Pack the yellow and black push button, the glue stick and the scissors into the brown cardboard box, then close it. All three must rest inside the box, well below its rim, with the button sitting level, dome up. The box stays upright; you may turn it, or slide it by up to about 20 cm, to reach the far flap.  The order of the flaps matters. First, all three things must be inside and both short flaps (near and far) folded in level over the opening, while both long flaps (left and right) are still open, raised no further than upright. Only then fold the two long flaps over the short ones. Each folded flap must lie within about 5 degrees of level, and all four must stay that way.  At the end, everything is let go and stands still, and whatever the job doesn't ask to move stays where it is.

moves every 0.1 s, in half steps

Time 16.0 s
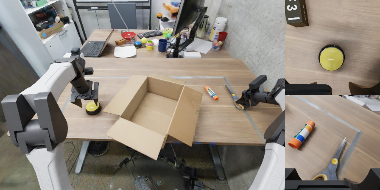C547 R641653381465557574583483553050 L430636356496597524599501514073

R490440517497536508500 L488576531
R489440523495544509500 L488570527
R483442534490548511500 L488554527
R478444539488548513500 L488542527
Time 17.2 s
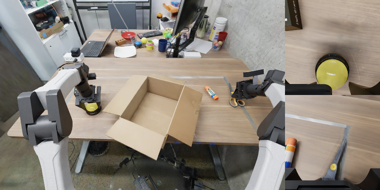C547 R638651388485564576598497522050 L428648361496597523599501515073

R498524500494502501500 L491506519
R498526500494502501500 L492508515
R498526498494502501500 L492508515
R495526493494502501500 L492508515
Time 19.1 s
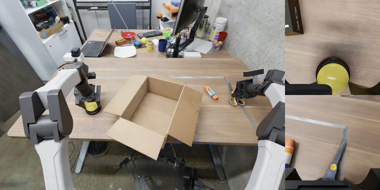C547 R639651389486563576598497521050 L427648363496597525599501514073

R493522491494500503500
R497500494498500500500
R498476498504500499500
R500470498506500497500
R500462498509500495500
R498462502506514497500
R495462507504530501500
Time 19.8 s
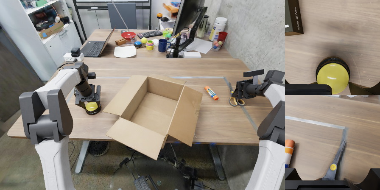C547 R639651389488562578598496519050 L427648363496597525599501514073

R494462513501542504500
R494460517499548504500
R491466519499552506500
R492470513499552508500
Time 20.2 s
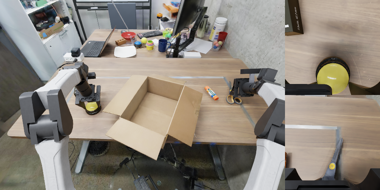C547 R638651392503563577600498498050 L427648363496597525599501514073

R497482506499542508500
R500490498499528506500
R503494494499518506500
R503500492497510504500
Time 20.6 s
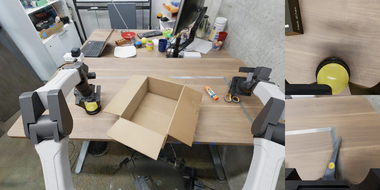C547 R637651394512564576599500485050 L427648363496597525599501514073

R503506492497506504500
R503512492496504501500
R501512492
R503518494496504501500
R503524494495504503500
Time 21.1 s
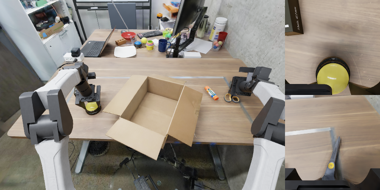C547 R637652394512564576599500484050 L427648363496597525599501514073

R503524494495504503500
R501524492494502503500
R501524490494502503500
R499524490494502503500
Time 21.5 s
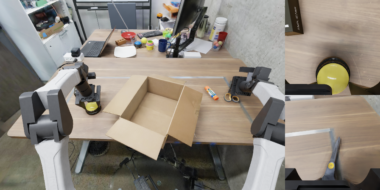C547 R638652395513563577599500483050 L427648363496597525599501514073

R500524488494502503500
R500524488494502503500
R500524488492502503500
R500524488492502503500
R500524488494502503500
R500524488494502503500
R500524488492502503500
R500524488492502503500
R500524488494502503500
R500522488494502503500
R500500488494502501500
R497478490496502499500
R497460490498502500500
R495444489500502498500
R496430487
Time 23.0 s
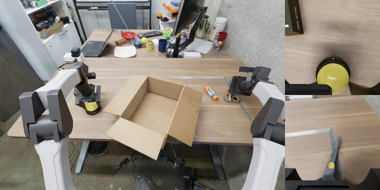C547 R638652395514563576598500483050 L427648363496597525599501514073

R496418487504500499500
R496410487
R494404487506500499500
R493404495510508497500
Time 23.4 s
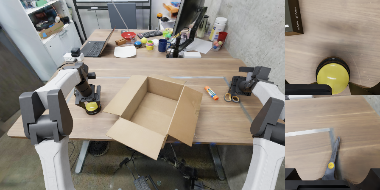C547 R638651394514564576598500482050 L427648363496597525599501514073

R494404503512514498500
R493404509517518496500
R494404517519518496500
R493404523521518497500
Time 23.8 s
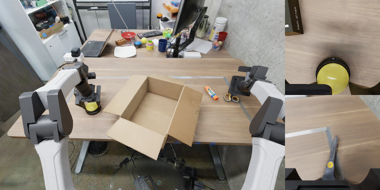C547 R637651394521565573596498474050 L427648363496597525599501514073

R494402529521518497500
R494402529523516497500
R498402526523510497500
R503402525523506497500
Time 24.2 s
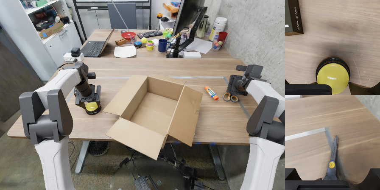C547 R635651395526565571594498467050 L427648363496597525599501514073

R507402523523502497500
R509402521523502497500
R509402521523500497500
R509404521521500495500
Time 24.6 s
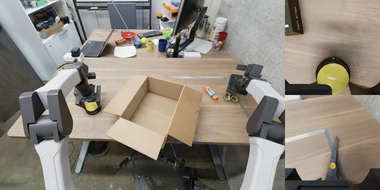C547 R636650396527564572594499466050 L427648363496597525599501514073

R507412519519498495500
R504426513517498496500
R503442506512498498500
R501456506508498497500
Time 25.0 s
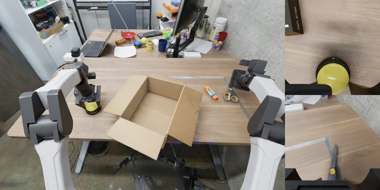C547 R636641398529559575594499465050 L427648363496597525599501514073

R497478506506498499500
R497498504
R498508502
R498510502
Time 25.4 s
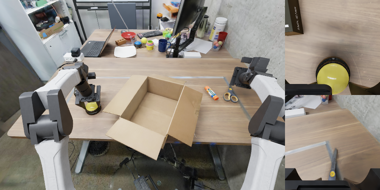C547 R636638398529557577594499465050 L427648363496597525599501514073

R496512501
R498512500
R498512498
R499514496
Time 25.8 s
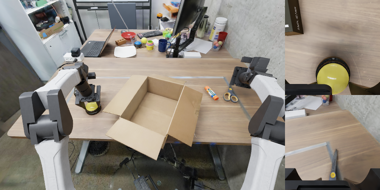C547 R636638399528557577594499466050 L427648363496597525599501514073

R499514496
R499510496
R500504498
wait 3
R503520506499500496500
R508536515497500492500
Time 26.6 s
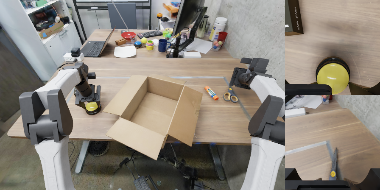C547 R636639398528557577594499466050 L427648363496597525599501514073

R510552517495500491500
R514568516491502491500
R514570514491502491500
R511576512489502494500
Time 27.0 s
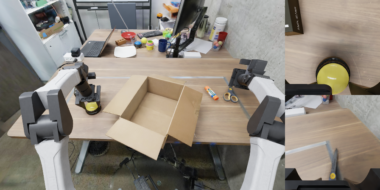C547 R637642400528557577594499466050 L427648363496597525599501514073

R509570507487502494500
R509560507487502494500
R507558505486502496500
R504560499484502496500
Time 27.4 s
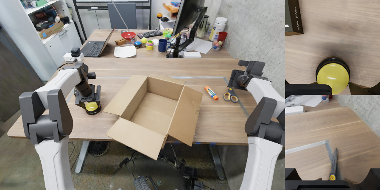C547 R638645401529557577594498466050 L427648363496597525599501514073

R501568494482502498500
R501570492482502498500
R501572490482502498500
R499572490482502498500
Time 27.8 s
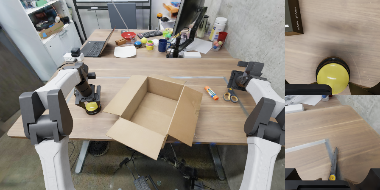C547 R638647401528558577594499466050 L427648363496597525599501514073

R499568492484502498500
R501566492484502498500
R501566492484502498500
R501566492484502498500
R501562492484502498500
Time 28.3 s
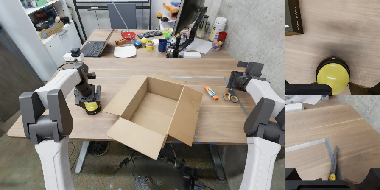C547 R638648401528558576594498466050 L427648363496597525599501514073

R501560492484502496500
R499554490486502498500
R497538492488500498500
R499514496
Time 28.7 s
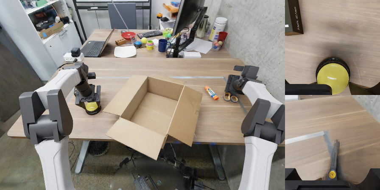C547 R637654400529563572594496466050 L427648363496597525599501514073

hold
hold
hold
hold
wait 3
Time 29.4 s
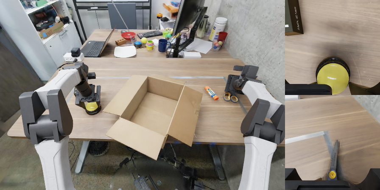C547 R637654400529563572594495466050 L427648363496597525599501514073

R502502498500500500460
R502502498500500500460
R502502498500500500463
R500506498500500502480
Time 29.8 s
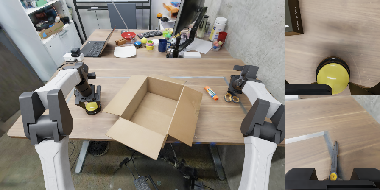C547 R638654400529563572594494466019 L427648363496597525599501514073

R500506498500500502481
R500504498500500502481
R492460497506500499481
R484418496510498497490
R454386486510492497490
R422354481508486497490
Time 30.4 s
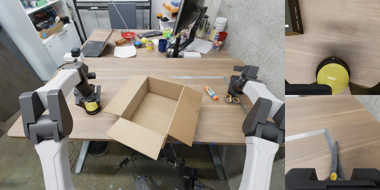C547 R635654397528565570594495467019 L427648363496597525599501514073

R431356491513486496490
R450360509519488495490
R443350506519486495490
R423348489510484497490
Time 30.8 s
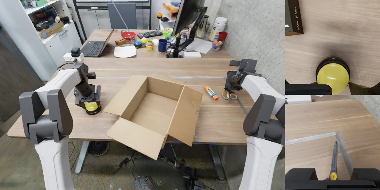C547 R626644397525565572596494472019 L427648363496597525599501514073

R435364485510486497490
R416346482512482498490
R435366491514484498490
R420360483512482500490
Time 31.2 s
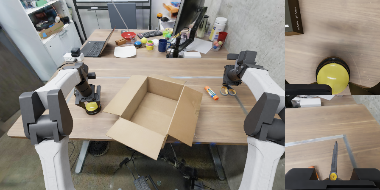C547 R617633395521566572597494478019 L427648363496597525599501514073

R401358474510478499490
R416372478512482500490
R400356476514478500490
R428376482516484500490
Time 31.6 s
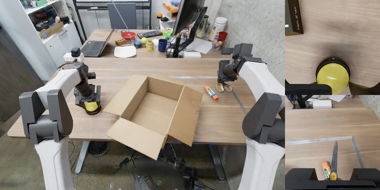C547 R605625393515568572599494485019 L427648363496597525599501514073

R427390476514484500490
R421398475514484500490
R409400469514482502490
R421404475516484500490
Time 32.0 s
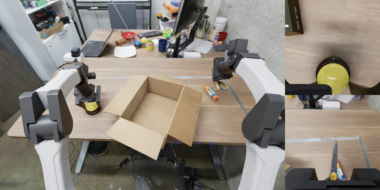C547 R594620390510568572599494492019 L427648363496597525599501514073

R417408474516484500490
R417414474518484502490
R409420471516484502490
R424420478518488502490
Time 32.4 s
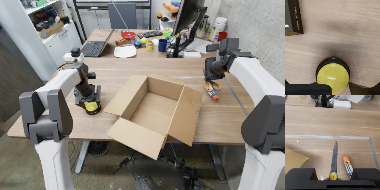C547 R582618386504570572600494500019 L427648363496597525599501514073

R422420479520488501490
R420420477522490503490
R414420476522490503490
R429416488526492504490
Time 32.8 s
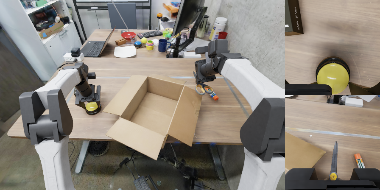C547 R569619382498572570599494509019 L427648363496597525599501514073

R428414492528494504490
R427414490528494504490
R421416485526494504490
R433416489525496506490
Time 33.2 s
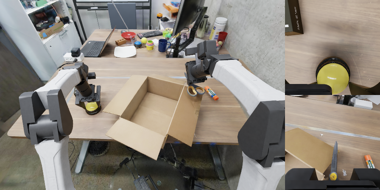C547 R557618379494571570599494515019 L427648363496597525599501514073

R429416488525494506490
R429418486525496507490
R422420483525494507490
R431422487525496507490
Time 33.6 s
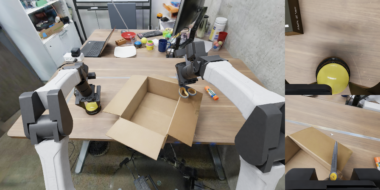C547 R545618376490571569598493521019 L427648363496597525599501514073

R427422488525494509490
R427420488525496509490
R421420485525496509490
R433420487525496509490
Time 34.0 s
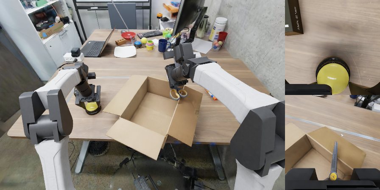C547 R533618373487571569596493526019 L427648363496597525599501514073

R429424486525496511490
R429428486525496511490
R422432483523496511490
R433432487523496511490
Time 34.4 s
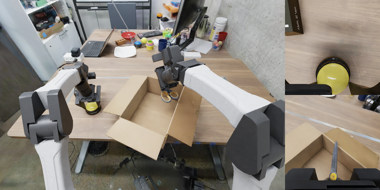C547 R522618369483571569594492532019 L427648363496597525599501514073

R451460489522498513490
R472490496520502513490
R482512496520502513490
R488516502522504513490
